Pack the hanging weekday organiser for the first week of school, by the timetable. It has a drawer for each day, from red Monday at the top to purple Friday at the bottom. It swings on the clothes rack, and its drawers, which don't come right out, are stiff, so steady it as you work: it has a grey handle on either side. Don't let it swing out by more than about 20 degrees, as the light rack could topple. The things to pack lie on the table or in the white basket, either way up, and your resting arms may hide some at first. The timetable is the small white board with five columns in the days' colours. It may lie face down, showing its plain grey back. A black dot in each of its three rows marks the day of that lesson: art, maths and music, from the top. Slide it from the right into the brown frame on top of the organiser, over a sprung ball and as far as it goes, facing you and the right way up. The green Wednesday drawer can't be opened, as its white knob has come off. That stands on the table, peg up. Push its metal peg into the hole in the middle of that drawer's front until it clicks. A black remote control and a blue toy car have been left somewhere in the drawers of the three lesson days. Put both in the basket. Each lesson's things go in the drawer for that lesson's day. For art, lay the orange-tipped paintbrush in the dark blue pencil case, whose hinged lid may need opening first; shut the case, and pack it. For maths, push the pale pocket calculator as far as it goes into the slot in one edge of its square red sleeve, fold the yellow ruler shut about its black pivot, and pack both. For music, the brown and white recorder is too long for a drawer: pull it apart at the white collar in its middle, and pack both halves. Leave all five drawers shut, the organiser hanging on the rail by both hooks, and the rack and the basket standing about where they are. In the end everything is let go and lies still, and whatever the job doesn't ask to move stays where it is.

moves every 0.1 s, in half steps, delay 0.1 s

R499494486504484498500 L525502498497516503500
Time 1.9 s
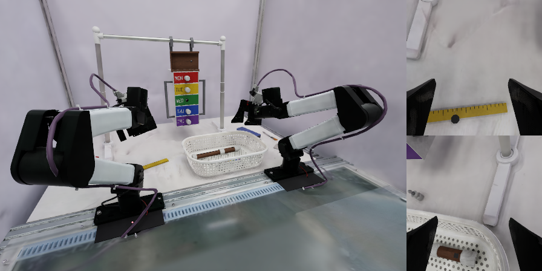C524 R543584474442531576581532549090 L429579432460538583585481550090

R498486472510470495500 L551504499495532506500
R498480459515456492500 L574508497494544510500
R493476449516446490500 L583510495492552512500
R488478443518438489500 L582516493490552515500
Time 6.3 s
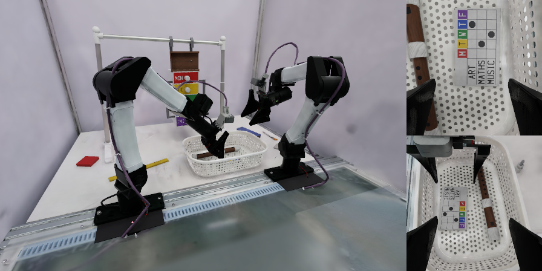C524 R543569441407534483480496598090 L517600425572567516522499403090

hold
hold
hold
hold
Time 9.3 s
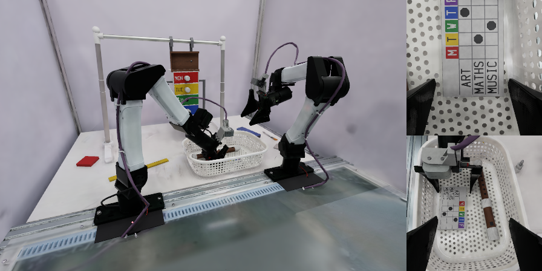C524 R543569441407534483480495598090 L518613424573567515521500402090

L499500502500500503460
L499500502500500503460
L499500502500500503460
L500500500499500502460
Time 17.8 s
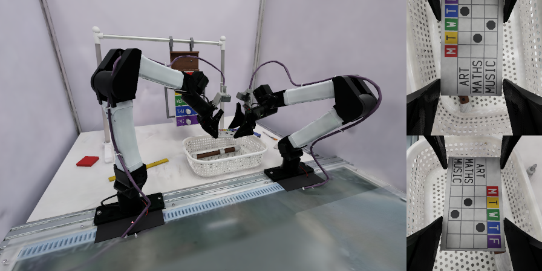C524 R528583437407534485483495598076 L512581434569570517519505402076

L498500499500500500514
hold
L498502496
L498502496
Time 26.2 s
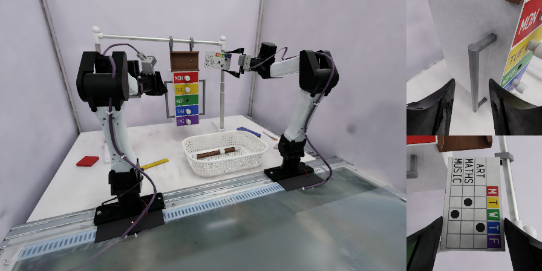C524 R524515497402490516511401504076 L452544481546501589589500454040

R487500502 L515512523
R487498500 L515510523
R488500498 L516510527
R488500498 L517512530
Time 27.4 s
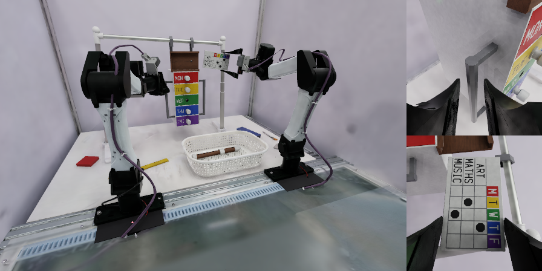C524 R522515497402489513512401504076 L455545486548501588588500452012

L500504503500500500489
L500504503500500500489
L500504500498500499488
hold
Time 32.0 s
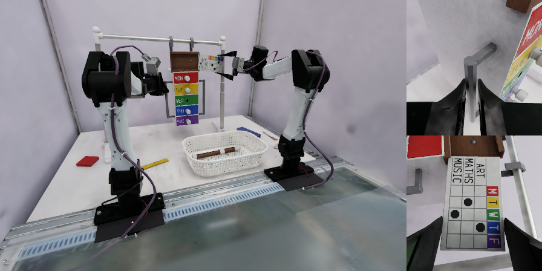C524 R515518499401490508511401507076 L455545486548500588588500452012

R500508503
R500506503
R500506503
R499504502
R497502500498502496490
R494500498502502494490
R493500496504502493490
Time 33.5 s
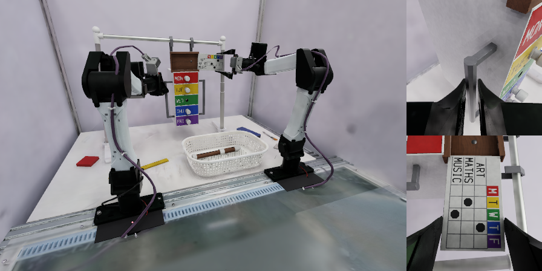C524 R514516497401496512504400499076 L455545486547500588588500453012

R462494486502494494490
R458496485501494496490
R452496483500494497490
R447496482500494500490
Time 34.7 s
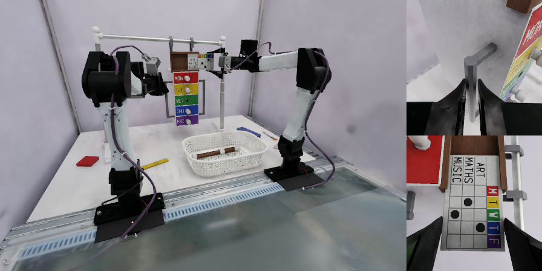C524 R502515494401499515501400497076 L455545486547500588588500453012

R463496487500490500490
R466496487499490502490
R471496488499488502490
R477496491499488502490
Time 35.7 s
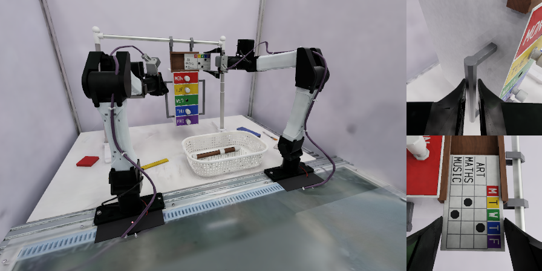C524 R499515493401499514501400499076 L455545486547500588588500453012

R488496492502492501490
R488496492502494501490
R492496494502494501490
R492496494502494501490
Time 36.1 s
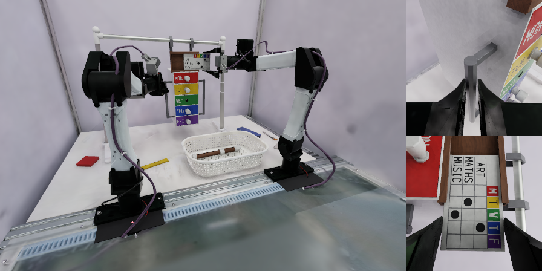C524 R498515493401499513501400499076 L455545486547500588588500453012

R492496494502494501490
R492496494
R492496494503494500490
R492496494
R492496494
R494496492
R494496492
R494496492
R494496492503496503514
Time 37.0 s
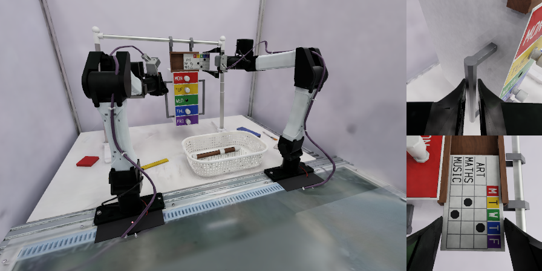C524 R498515493401499513501400499076 L455545486547500588588500453012

R494496492503496503514
R494496492503496503513
R504488495
R511486496
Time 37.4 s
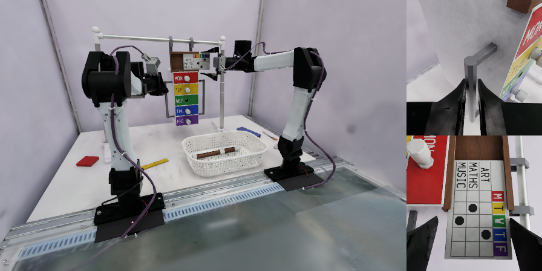C524 R496517493401500511500400500089 L455545486547500588588500453012

R510486495
R508486496
R525488492503502503500
R541490485
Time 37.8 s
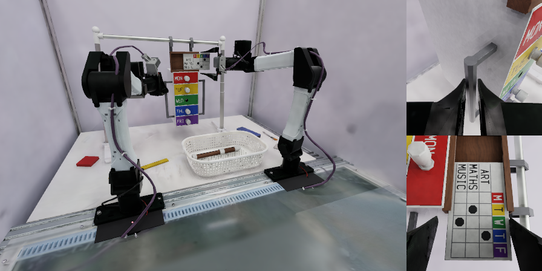C524 R496517492400500510500400500089 L455545486547500588588500453012

R554492480502510501500
R562492476500516500500
R553490487500528500500
R546488502500540500500
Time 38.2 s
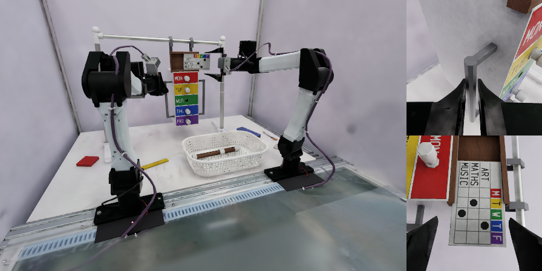C524 R502517487401500512500400499089 L455545486547500588588500453012

R541488516499552502500
R537494524497560500500
R541498526497558500460
R548496533498558499460
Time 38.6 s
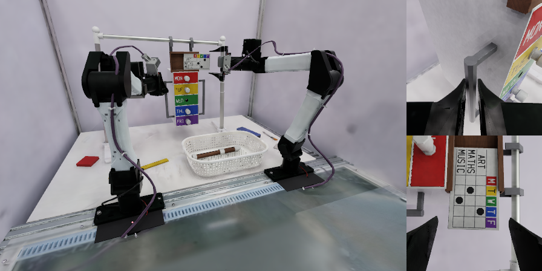C524 R506516487405500531500400500077 L455545486547500588588500453012

R556494542500546500460
R558492543503534500485
R545492533503522500490
R536492523503516500500
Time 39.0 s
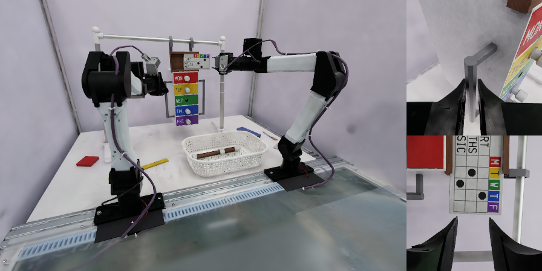C524 R511516492410501545499400501037 L455545486547500588588500453012

R522488521504512501500
R509488523504510501500
R509486523504510501500
R505486528504510501500
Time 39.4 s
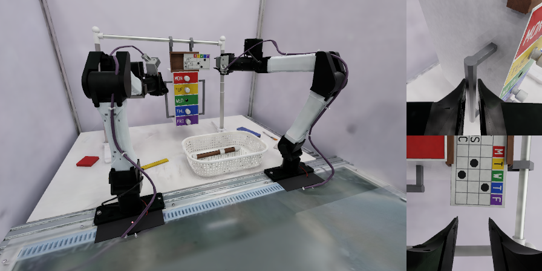C524 R511517493411502545499400502037 L455545486547500588588500453012

R503480531506510502500
R504474532507510504500
R504466532509510505500
R504458532510510506500
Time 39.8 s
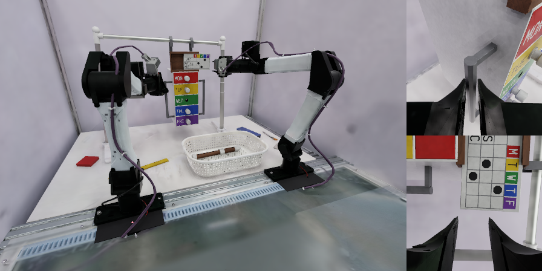C524 R509521495411505545497400505037 L455545486547500588588500453012

R505452531512510508500
R508450528512510508500
R510452522512510508500
R513452519514510509500
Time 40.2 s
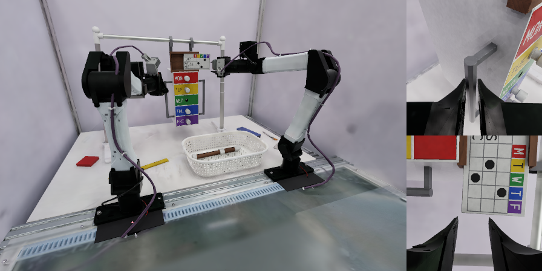C524 R508521497411506545496400505037 L455545486547500588588500453012

R514452517512510508500
R514452517512510508500
R514452517512510508500
R513458516512508508500
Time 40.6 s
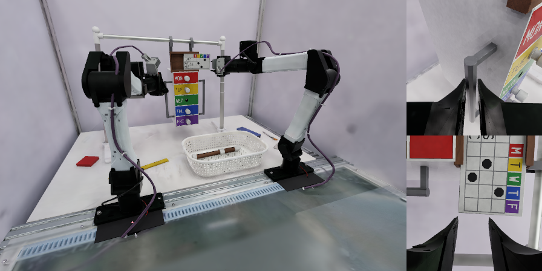C524 R509519498412504547498400504037 L455545486547500588588500453012

R509472511509506505500
R505488507506504502500
R500498503
hold
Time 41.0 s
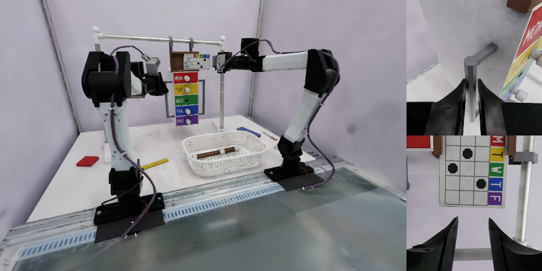C524 R510515499413500549500400500037 L455545486547500588588500453012

hold
hold
hold
hold
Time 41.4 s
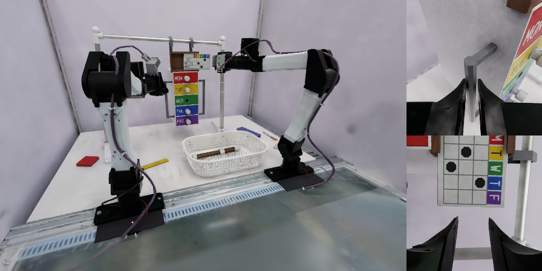C524 R510515500413499550500400499037 L455545486547500588588500453012

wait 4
R484502494
R467504490
R453502487
R443498481
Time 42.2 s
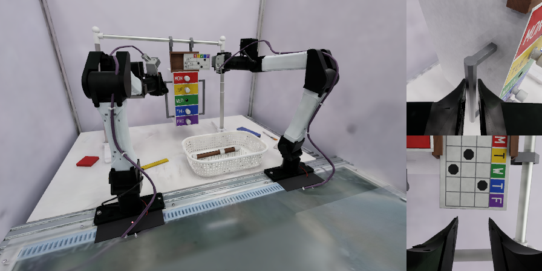C524 R507516499413501549499400500037 L455545486547500588588500453012

R447490482
R447488479
R459490481
R460490479
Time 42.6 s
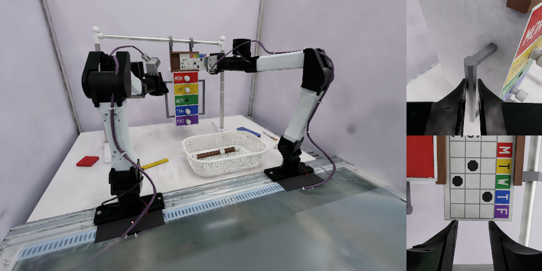C524 R500517498414501552499400500037 L455545486547500588588500453012

R464490480
R463488479
R463490479500494503500
R466490479500494503500
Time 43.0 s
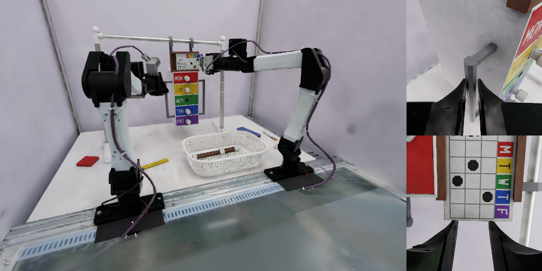C524 R497517497415501553499400500037 L455545486547500588588500453012

R467490480500494503500
R468490478502492501500
R467490477500492503500
R467490477500492503500
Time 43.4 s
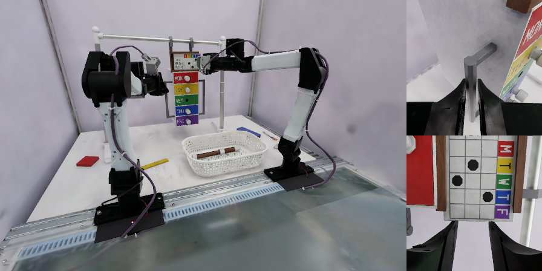C524 R495516497415501553499400500037 L455545486547500588588500453012

R471490478500492503500
R476490479502492501500
R481490482500492503500
R481490482500492503500
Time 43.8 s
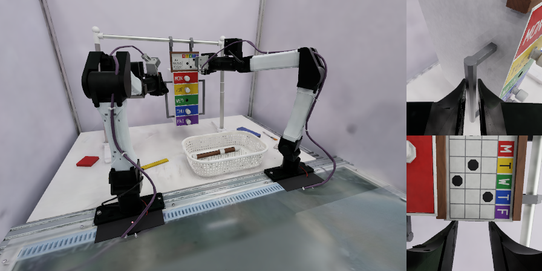C524 R493517496415501553499400500037 L455545486547500588588500453012

R483490480502492501500
R483490480502492501500
R486490483502492501500
R488494487502492501500
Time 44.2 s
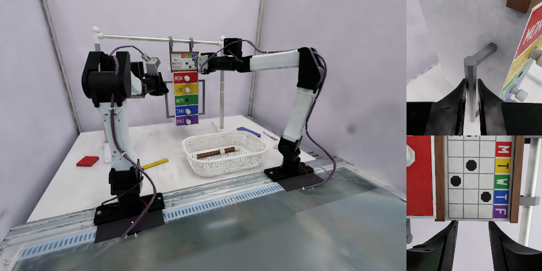C524 R493516496415501553499400500037 L455545486547500588588500453012

R488494487502492501500
R489494488502494501500
R489494488502494501500
R489494488502494501500
R489494488502494501500
R491496489502494501500
R491496489502494501500
R491494489502494501500
R491496489502494501500
R491496489502494501500
R491496489502494501500
R491496489502494501500
R491496489502494501500
R491496489502494501500 L499500502502500501528
R491496489502494501500 L499500502502500501528
R491496489502494501500 L500498500502500501526
R498500496 L496468507513498503500
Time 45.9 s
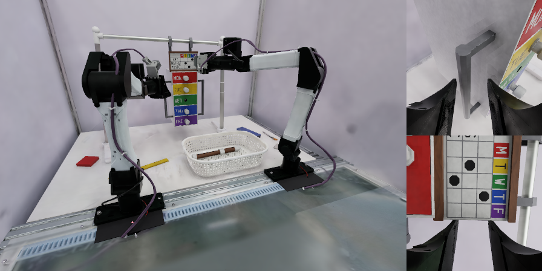C524 R491515494414500551499400499036 L455552485548509587588494452039

R505504504 L495446509521498502500
R506506505 L495442509523498504500
R506506505 L495442509523498504500
R534506500 L483444483521498502500
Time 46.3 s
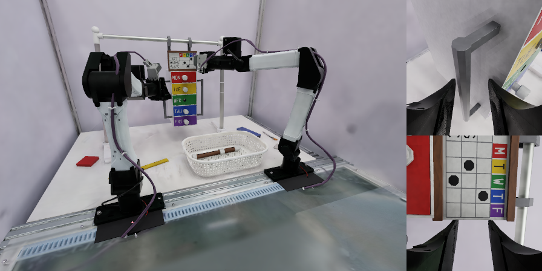C524 R490515493414500550500400499036 L455552485548509587588494452039

R562504495 L468448457521498502500
R581514479486502504500 L475472434515504504500
R595522468477508509500 L483502418508510506500
R586530476466514513500 L514536434501520511500
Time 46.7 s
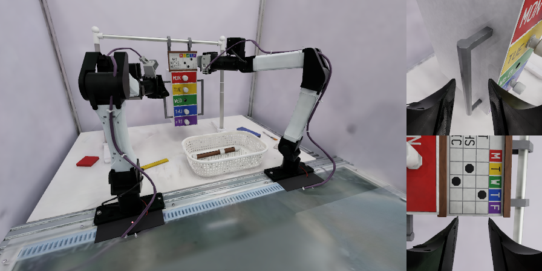C524 R494514487409498542502400500036 L453547478548503587587498452039

R571548487458520512500 L539564451494528513500
R555564500453522510500 L549580463491530516500
R544570513458524503500 L542566472491524514500
R543568511456524505500 L547576472488526514500
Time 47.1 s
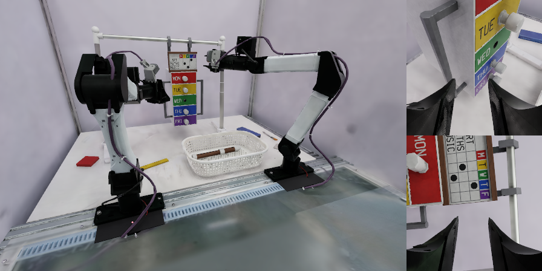C524 R499515480409497540509401513036 L458554472558507581581502441039

R546562505456526505500 L549586470486526514500
R551564499452528507500 L554604467483528514500
R549556507459528505500 L543596471482524511500
R550560509459530505509 L543594471482524511500
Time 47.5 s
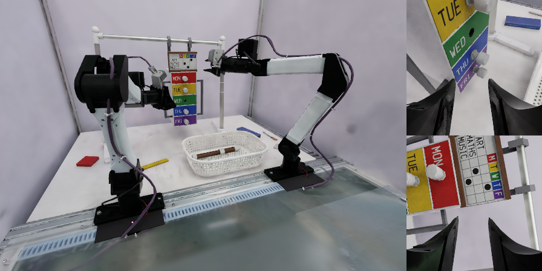C524 R500518475408497539514404526036 L465562469567514573573504432039

R551568511456530505508 L545592472484526513500
R551576504452530504506 L554600467483530514500
R548564512459530502500 L544590469482524511500
R550562509458530503500 L539594478481526513500
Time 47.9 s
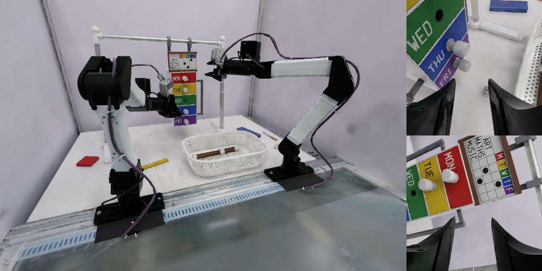C524 R502522471408499539518410539044 L473572467574521564564505424039

R550568506456532505500 L539594488483528514500
R551578501452530504500 L542600497481530516500
R551578499451530505500 L545596509484534515500
R551574501451532505500 L541584519487534515500
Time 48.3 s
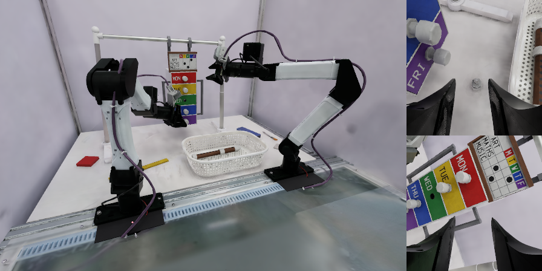C524 R504526465408500539522417552044 L478585467579531552555501416039

R551576501449532504500 L538580527488536514500
R552582494444532507500 L527558512489528509500
R556588490438532508500 L516538493492520506500
R557594485434532510500 L507518480493512502500
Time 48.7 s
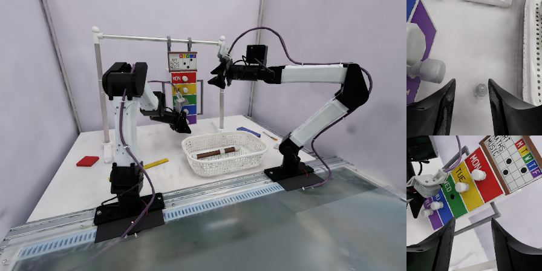C524 R506530458408501539527431567044 L482595472583538542545501411039

R557592483433532511500 L507506482496510499500
R555594484433532511500 L507502485497508497500
R554596483431532510500 L508502488497508497500
R553596484431534510500 L506500490497506497500
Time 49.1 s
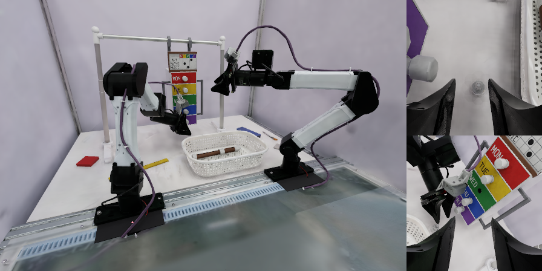C524 R509537449407503538532453582044 L483595471583539539542501409039

R553596484431534510500 L504500493
R546582505448534503500 L503502497
R545580509452534501500
R542576515456534499500
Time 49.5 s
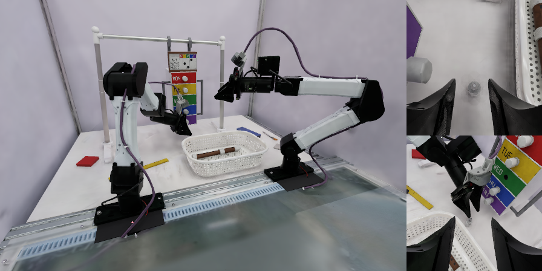C524 R512542441407505537535477591044 L483595470585538537541500409039

R540580508456532499500
R538570517466532497500
R536564523470534495500
R535562527474532494500
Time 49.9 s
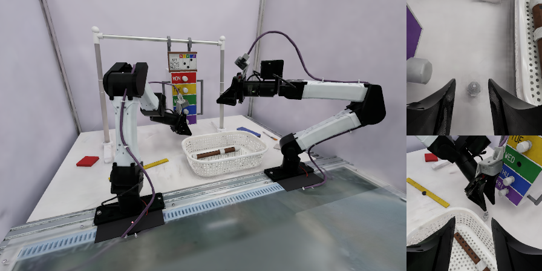C524 R514546436407506536536492593044 L483595470585538537540500409039

R535564527475532492500
R535564527478532492500
R535560527478532492500
R532562527478530492500
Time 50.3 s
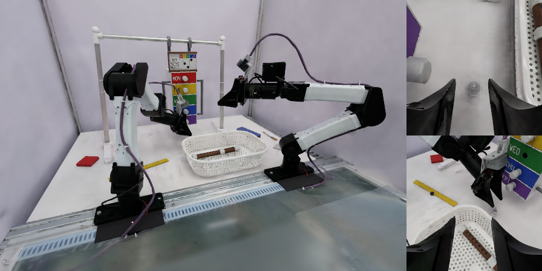C524 R515548434407507536536501593044 L483596470585538537540499409039

R532560530479530490500
R531558534483530489500
R527554536488530487500
R527552539490530487500
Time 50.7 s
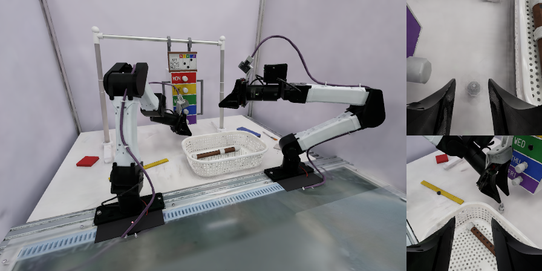C524 R515549432407508536537507593044 L483596470585538537540499409039

R526552540493530486500
R528552542493530486500
R528550542494530485500
R525542539496526486500
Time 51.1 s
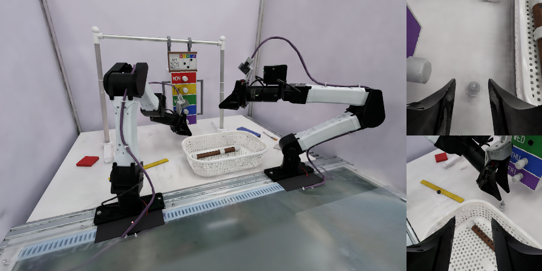C524 R516553433408511539539509591044 L483596470585538537540499409039

R520526535499524492500
R515512529500518497500
R510504522501514498500
R507496516502510501500
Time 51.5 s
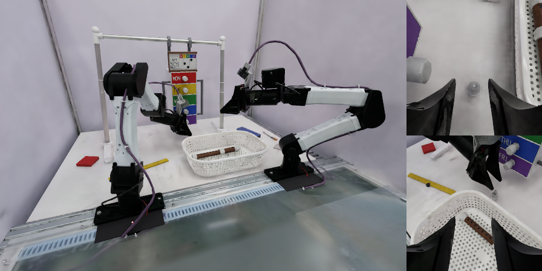C524 R518557436412515545546508588044 L483596470585538537540499409039

R502494510502506501500
R500494506
R499494502
R498494499
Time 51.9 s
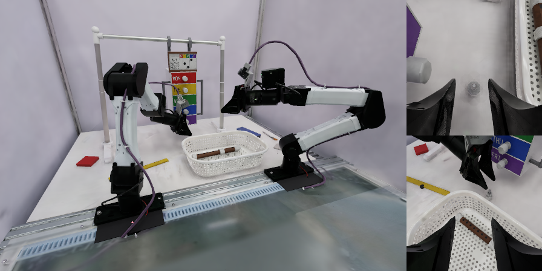C524 R519557437414515548549507587044 L483596470585538537540499409039

R497494497
R497494497
R497494497
R498492496
R498492496
R498494496
R497494497
R497494497 L501514498
R497494497 L501526498
R498492499 L503538497
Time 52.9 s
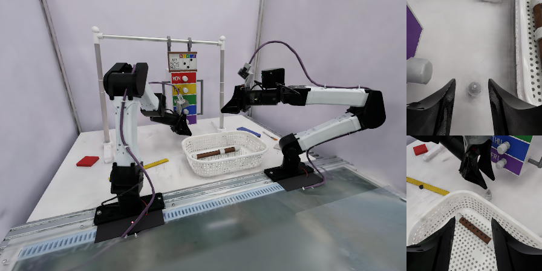C524 R519557437414515548549507587044 L483596471585538538540501409039

R498492499 L501544493
R498492499 L500544487
R498494499 L500534487
R498492499 L500530487
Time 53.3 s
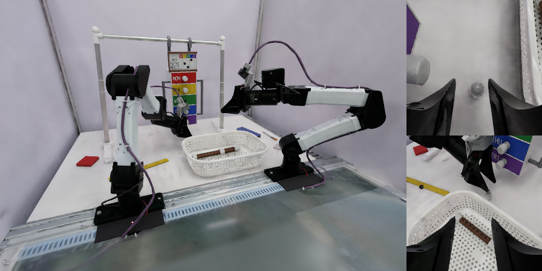C524 R519557437414515548549507587044 L484600471585537538540501409039

R500492500 L500530487
R500494500 L500536484
R500494500 L501540483494498500500
L501536483494498500500
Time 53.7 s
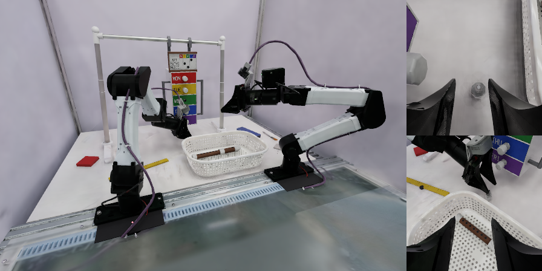C524 R519556437413515548549507587044 L484602472585537538540502409039

L500528484
L500520487
L498518487494500500500
L499518486493500499500
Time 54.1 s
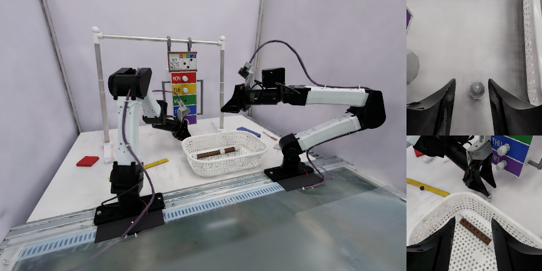C524 R519556437413514548549508587044 L484603472584537539541503409039

L499518486492500501500
L499514489494500500500
L498506493
L498502496
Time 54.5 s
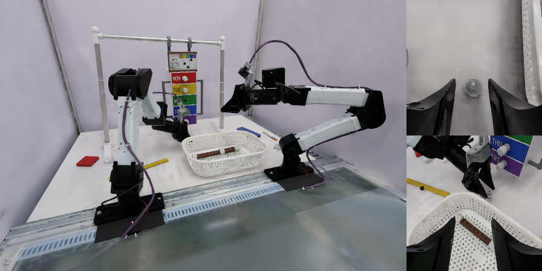C524 R519556437413514548549508587044 L484605470584538538541501409039

hold
hold
hold
L500500500500500500461
L500500500500500500461
